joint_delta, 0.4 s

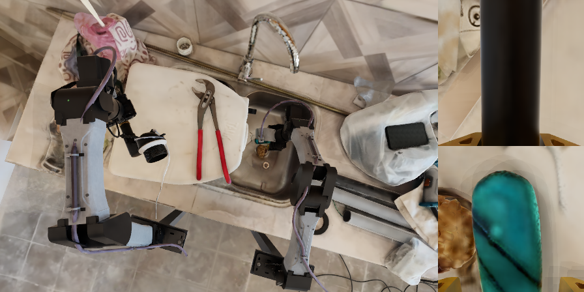R joints 9 162 119 -51 -17 -96, 465 -106 -147, -10 30 -95, 97 25 -2, 50. L joints 20 107 109 -80 -10 -19, 356 392 211, 12 24 -96, 65 -76 -10, 27. Camera 258 67 858, 12 3 -99, 26 -97 0

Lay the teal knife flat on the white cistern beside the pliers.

R500500500500500500458 L500500500500500500473
